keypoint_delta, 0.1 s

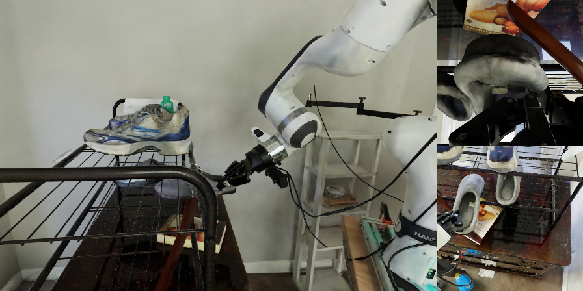R 21 315 682, -80 58 -14, 17 -2 -99, 11. Camera 512, 1 27 96, 100 -5 0

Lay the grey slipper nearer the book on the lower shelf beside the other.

R452496488500499496495499517
